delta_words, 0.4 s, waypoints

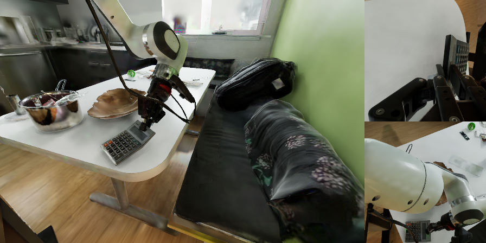R -117 266 410, -30 71 -63, -42 -70 -58, 16. Camera 314, 1 50 86, 100 -3 0

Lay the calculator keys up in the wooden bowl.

R left 32 up 94 away 18 ccw 8 close 15
